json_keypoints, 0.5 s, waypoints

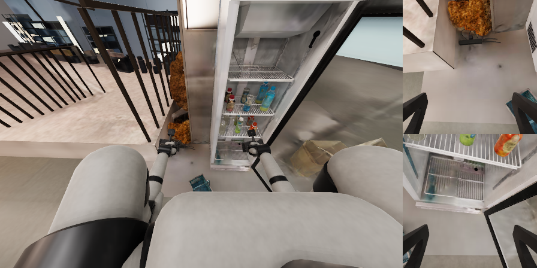R 579 -291 825, 71 -16 -68, 1 -97 24, 89. L 582 279 828, 73 13 -67, -3 -97 -23, 89. Base. Camera 66 59 1456, 70 0 -71, 0 -100 0
{"right": {"points": [493.3, -271.2, 907.1, 577.9, -237.7, 811.6, 579.3, -343.8, 838.3]}, "left": {"points": [494.7, 263.3, 908.0, 580.7, 226.0, 815.4, 584.2, 332.2, 840.0]}, "base": [0.0, 0.0, 0.000]}

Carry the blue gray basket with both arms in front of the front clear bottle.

{"base": [24.8, 5.8, 0.000]}
